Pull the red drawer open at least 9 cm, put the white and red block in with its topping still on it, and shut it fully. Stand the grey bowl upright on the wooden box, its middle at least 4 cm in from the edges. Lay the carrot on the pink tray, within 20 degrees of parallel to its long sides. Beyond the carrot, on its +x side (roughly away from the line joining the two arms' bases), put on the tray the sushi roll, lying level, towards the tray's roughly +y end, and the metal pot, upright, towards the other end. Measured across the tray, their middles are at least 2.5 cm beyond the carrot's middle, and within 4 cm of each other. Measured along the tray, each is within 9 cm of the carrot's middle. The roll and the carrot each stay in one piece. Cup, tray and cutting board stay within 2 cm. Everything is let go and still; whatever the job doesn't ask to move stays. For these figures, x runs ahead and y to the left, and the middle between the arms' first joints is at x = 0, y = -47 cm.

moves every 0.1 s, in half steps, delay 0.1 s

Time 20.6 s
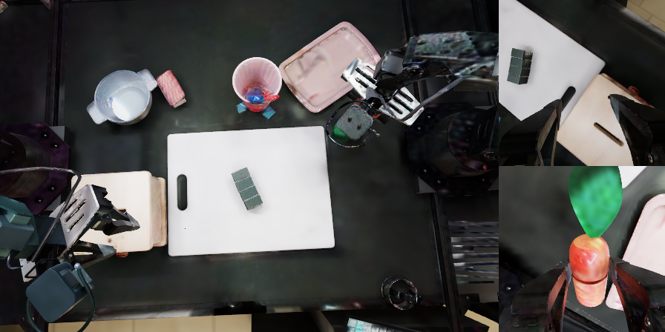C580 R559662311501600500425501566036 L450631241544589485425527439048

R495510580498516498500 L494512470527520522500
R499508554498512498500 L497502478517512513500
R497508554498510498500 L497500480517512511500
R496510560498510498500 L497502480519512513500
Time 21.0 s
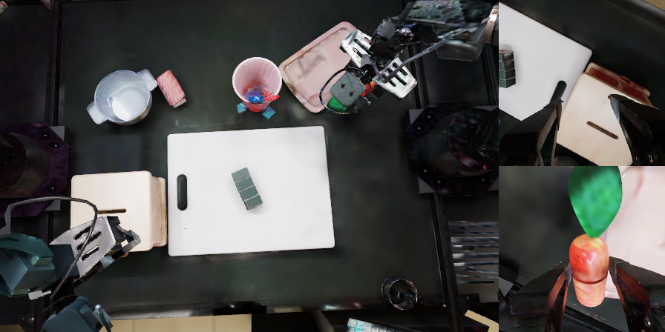C580 R558663323501600500430501571036 L449635237531595495417525450048

R496510560498510498500 L497502482517512511500
R498518562498512498500 L495504478521514513500
R496526562498510498500 L493508476525516515500
R498540542498508498500 L490512473529518518500
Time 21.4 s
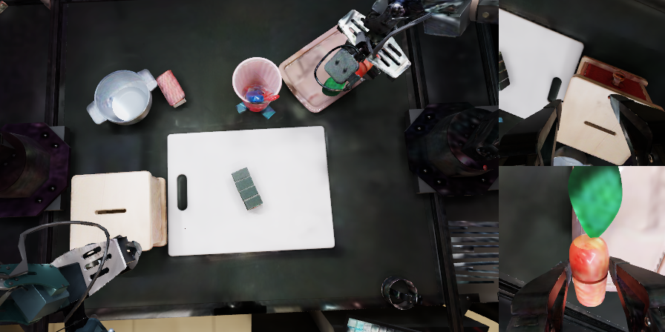C580 R558664334502600499434502575036 L447639234520598507410522461048

R501550518 L488512473531518520500
R500548500 L487514475531518520500
R504544494 L485514477533518518500
R509532488 L485516481533516518500
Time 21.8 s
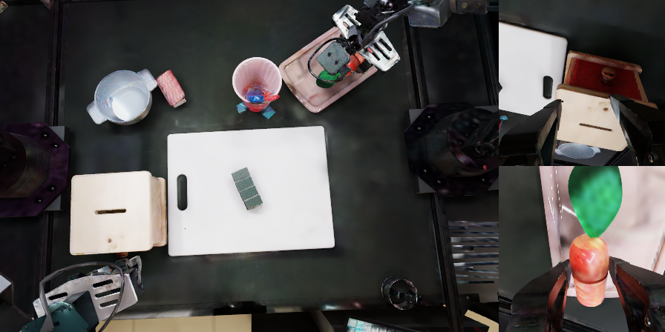C580 R556671338501600500436500577036 L444645230508596527404515476048

R511522489 L483516481533516518500
R513514489 L481518485533514518500
R513514487 L481516489531512516500
R513512487 L486506493519508509500
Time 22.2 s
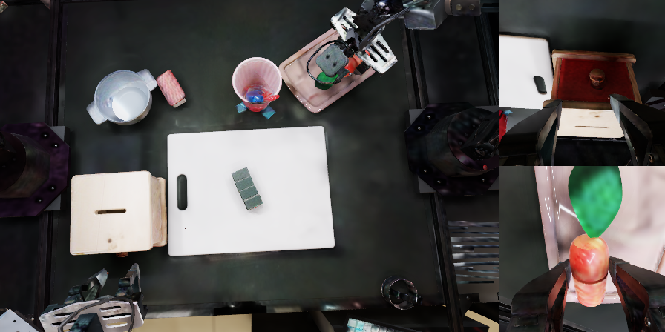C580 R556672338501600500436500577036 L441652228500588547401506487048

R513512487 L490502495512506507500
R509510490 L492500500508506504500
R504506494 L492500500506504502500
R502502496 L492498498504504502500
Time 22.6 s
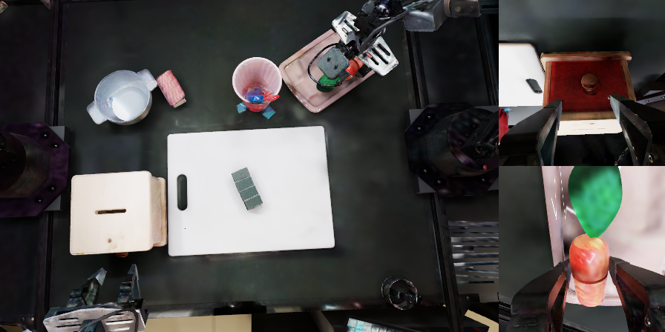C580 R557673337502600499436502577036 L439655228497584554400502491048

L492496500504504502500
L492498502504502502500
L492498502504502502500
L492496502
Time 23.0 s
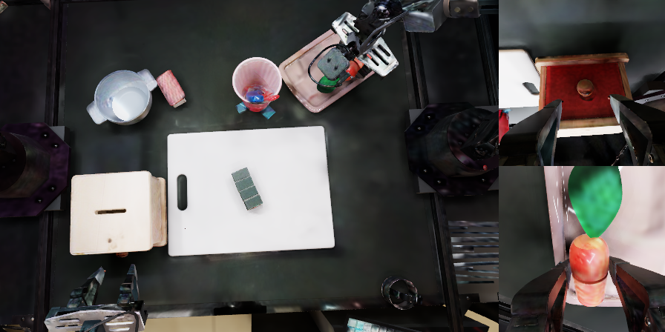C580 R558673336502600499436503577036 L437658228496582557400500492048

L496490500
L498486502
L498486502
L498486502
L500484502
L498486502
L500486500
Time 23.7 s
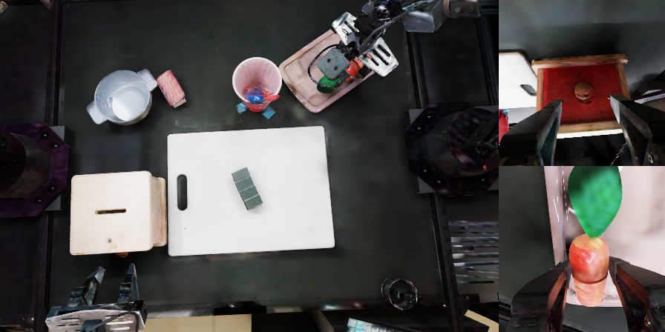C580 R558673336502600498436503577036 L436658228495581558400499493048

L500488498
L500492500
hold
hold
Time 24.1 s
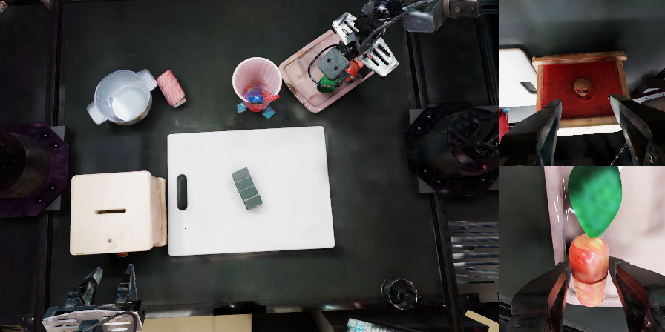C580 R558673336502600498436503577036 L436657228496582557400500492048

hold
hold
hold
R500500500500498500514
R500500500500500500511
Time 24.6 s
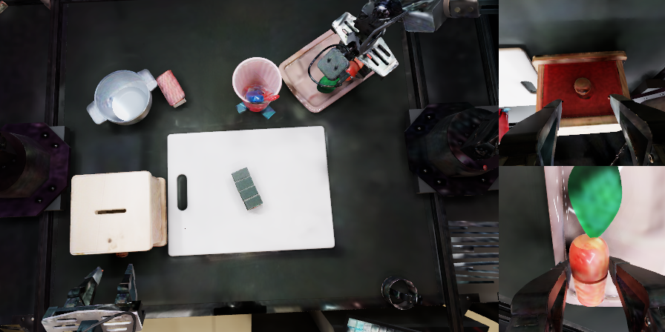C580 R558673336502600498436503577039 L437656228496582557400500492048

R500500500500500502507
hold
hold
hold
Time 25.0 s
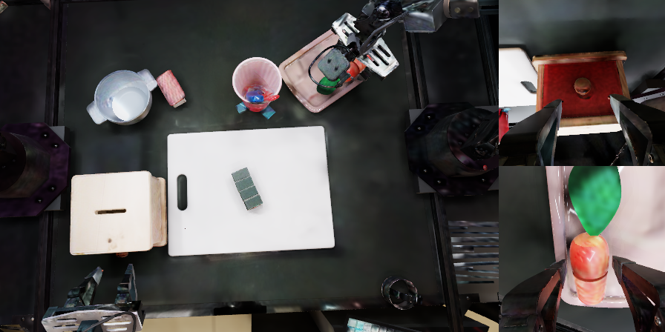C580 R558673336502600498436503576047 L437656228496582557400500492048

R500476502 L499516514
R500452500 L500530526
R500430504 L502536530
R494418508 L504536532
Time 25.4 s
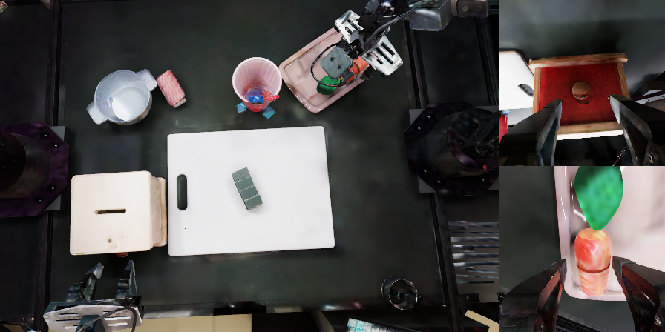C580 R559668335503600498436504576047 L436660230496582557400500494048

R491412510 L504534530
R494412508 L504534530
R494440508 L503522520
R494468508 L503512512
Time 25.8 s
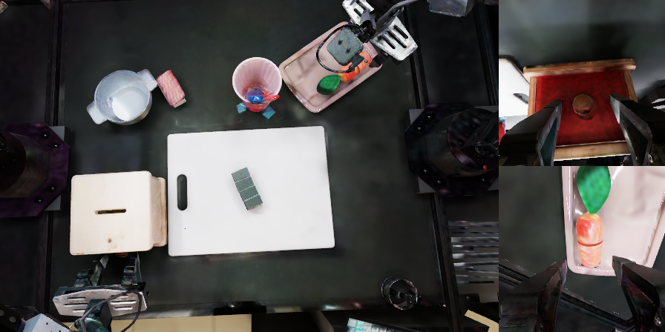C580 R558655336503600497436504576047 L436665234496582557400499494048

R492488508 L504504506
R492492508 L504502504
R491492510 L504502506502498500494
R492492508 L504502504502498500494
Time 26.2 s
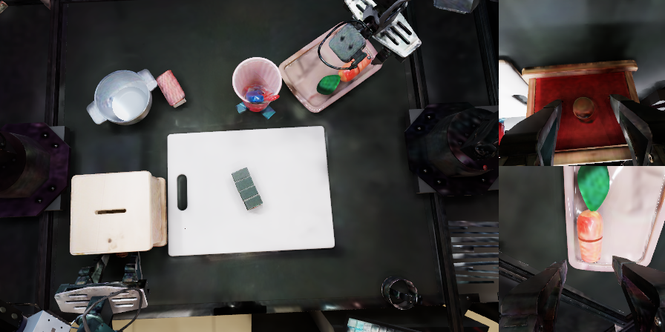C580 R558654336502600498435503576047 L436666235496582557400500494045

R494494506 L504504504502498500488
R496498504 L502504502502500500488
L502502502502500500488
L502502500500500500488
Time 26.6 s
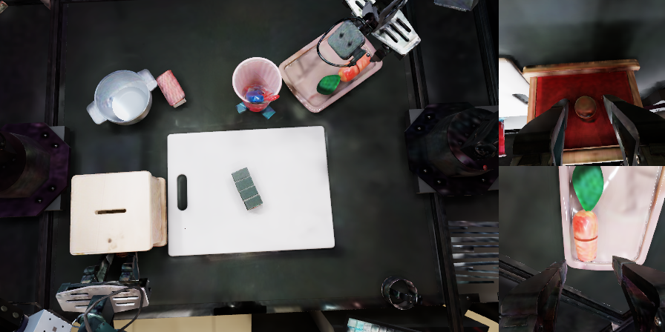C580 R557653337501600498435502576047 L436666235496582557400500494030

L500504500500500500488
L500504500500500500488
L498502500502500500488
L498502500500500500490
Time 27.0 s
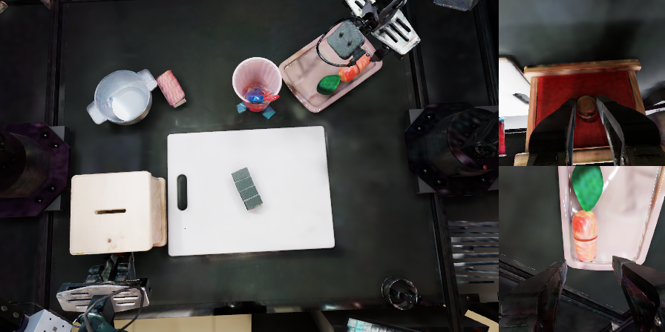C580 R557653337502600498436502576047 L436666235497582557400500494017

L498502500500500500494
L500502500500500500494
L499504482502500502494
L502506462500500502504
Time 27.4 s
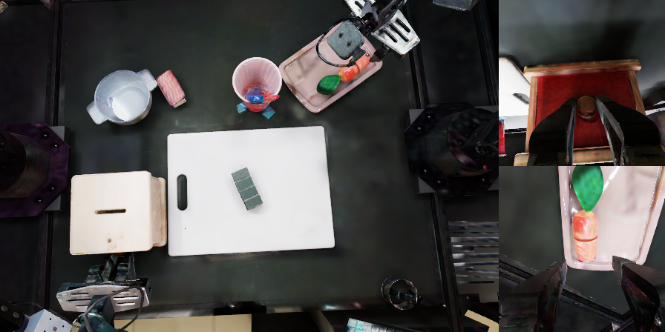C580 R557653337502600498436503576047 L436666235496581558400500493017

L504504440
L504504424
L505504422
L504504426
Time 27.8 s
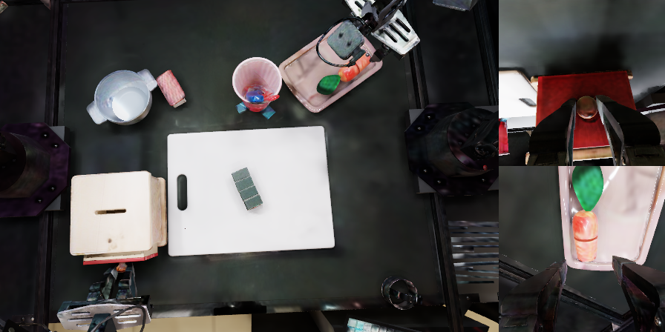C580 R557653337502600498436503576047 L437666225495581558400500493017

L503504444
L503504452
L502502458
L500500460
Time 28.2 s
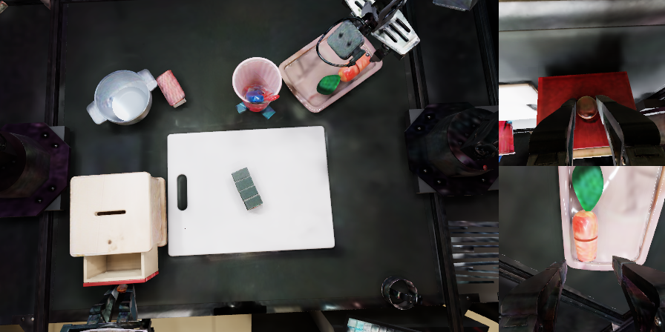C580 R557653337502600498436503576047 L438666217495581559400499493017

L500500466
L500500474
L501498478
L499500476
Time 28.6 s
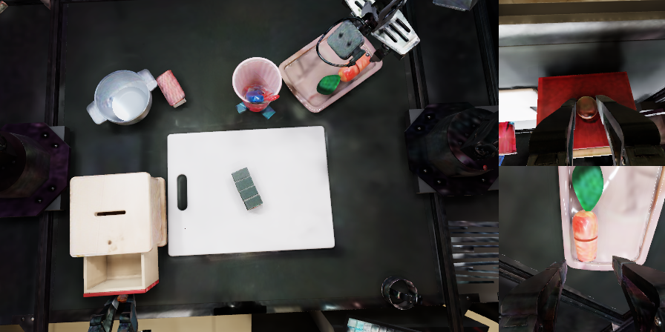C580 R557653337502600498436503576047 L438666214495581559400499493017

L500498474
L500498474
L499498476
L499496482
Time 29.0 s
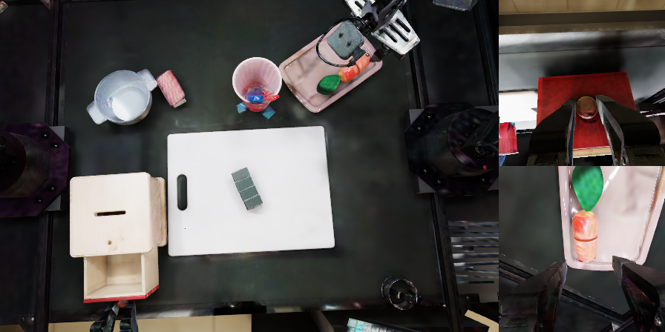C580 R557653337502600498436503576047 L438666211495581559400499493017

L499498486
L499498490
L497496490
L497498490
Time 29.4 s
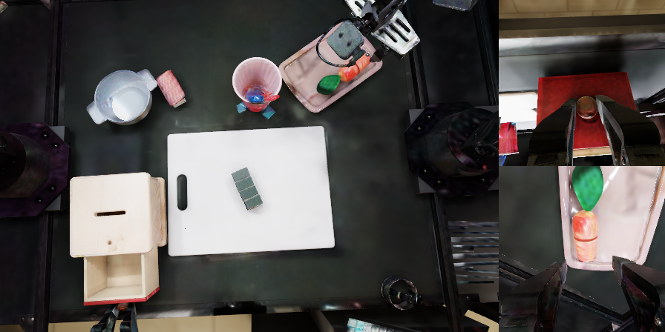C580 R557653337502600498436503576047 L438666210495581559400499493017

L499498490
L498498492
L496498494
L498498496
L498498496
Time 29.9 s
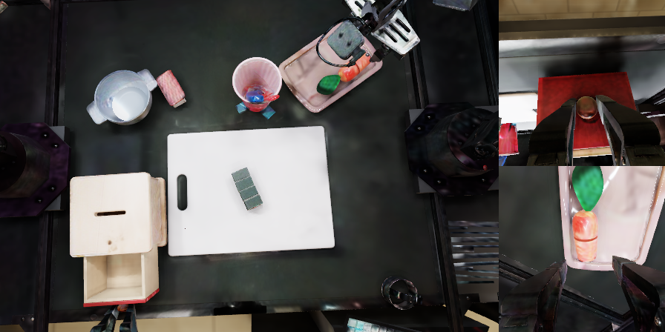C580 R557653337502600498436503576047 L438666210495581558400499493017

hold
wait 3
L500498500500500500525
L500498500500500498525
L502498502502500498517
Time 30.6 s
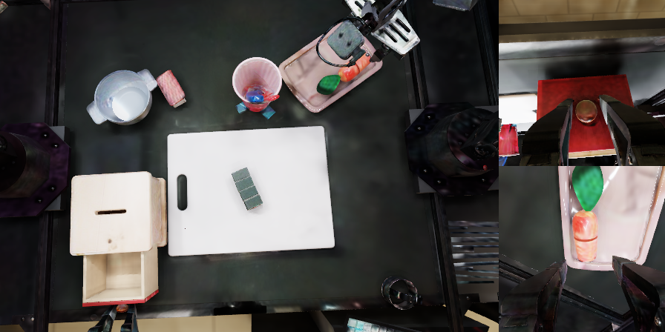C580 R557653337502600498436503576047 L438667209496582558400500493038

L504498504
L506498504
L504498504
L502500504
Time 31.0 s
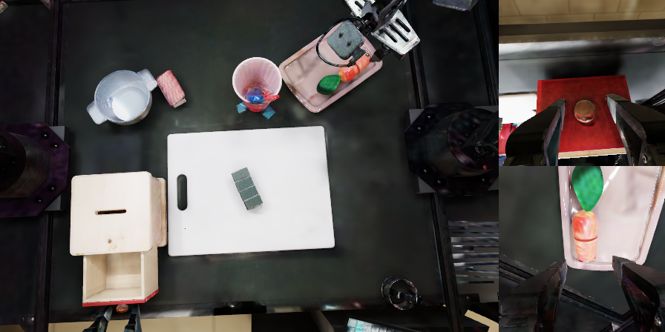C580 R557653337502600498436503576047 L438666209497581558400500494041

R500498470498504500500 L503480488
R500498440496506500500 L504460472
R500496434496504500500 L502460472
R501498422494504500500 L509464484498500502500
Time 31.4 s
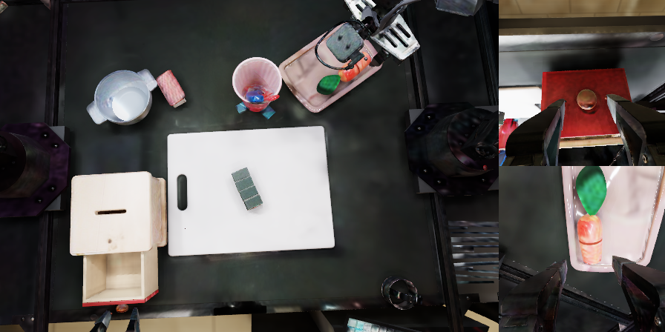C580 R557652331501600498439503579047 L439661206497582558400501492041

R505500414490510499500 L518464495496500502500
R506500406490512499500 L526460500494498502500
R504502432492506500500 L524470503494496500500
R506504434492506498500 L533462518492494500500
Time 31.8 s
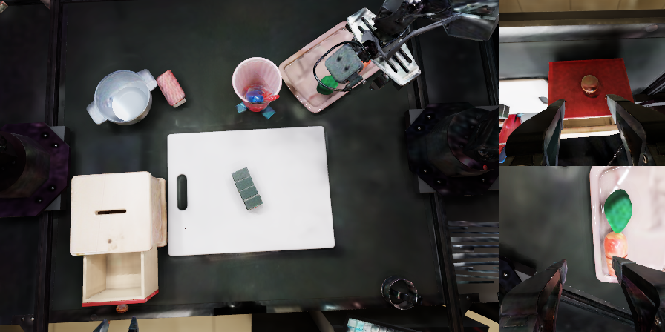C580 R556651319500600494444505583047 L442656205496582557400500492041

R510504430490510495500 L544450531490494499500
R509502418490512495500 L556436539488492499500
R508502438492506496500 L540450530490492497500
R509502442492506496500 L538458538490492497506
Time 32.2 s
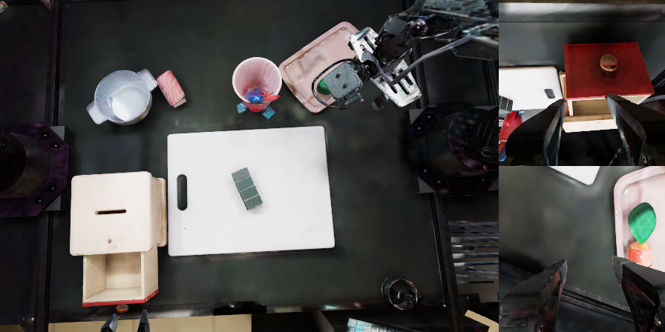C580 R556651308501599490451510587047 L449650210493584553401499487041

R512504439492508494500 L537460548490494497506
R512502427490510491500 L541456560488492497500
R511504445492504494500 L533470552492492498500
R511504449492504494500 L527478558492492500500
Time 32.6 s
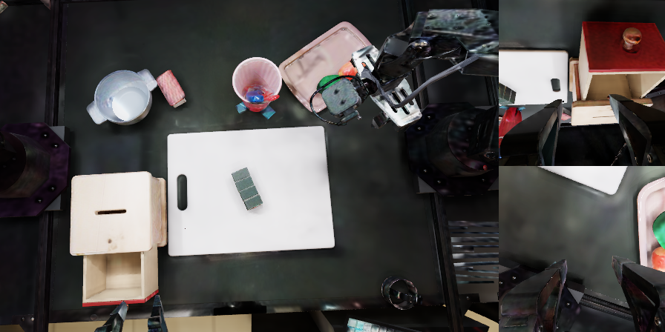C580 R557650299503599485457514589047 L455644218491587549402500482046

R513504445492508492500 L522482563492494500500
R514504433493508490500 L526482574492492500500
R513504449494504492500 L523486557494494498500
R513504451497504490500 L518492561494494498505
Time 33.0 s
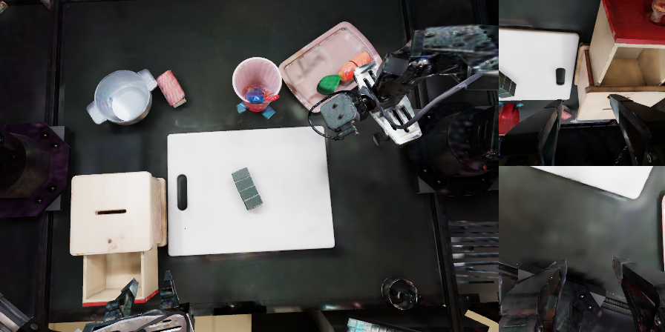C580 R557650291505598482463519591047 L460642229489588545402499478046

R515502449497508488500 L514496567494494498505
R516502439495508488500 L515496579492492500500
R511504455496502492500 L514496563494492500500
R511504457497504490500 L510502563496492498500
